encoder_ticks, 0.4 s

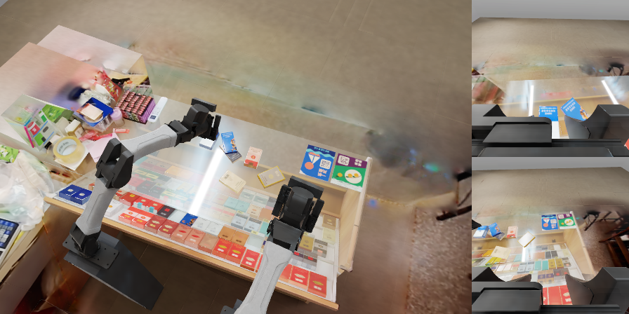R joints -1 72 71 -41 0 0, 337 -308 229, 75 -1 -66, -2 -100 0, 74. L joints -19 135 111 -15 -14 -13, 595 135 69, 79 -2 -61, 0 -100 3, 65. Camera -100 -317 1223, 47 22 -86, 42 -91 0
2039,2866,2859,1582,2050,2052,74,1836,3588,3313,1881,1891,1897,65

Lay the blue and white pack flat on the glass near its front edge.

2039,2866,2859,1582,2050,2052,74,1834,3612,3320,1877,1887,1889,65
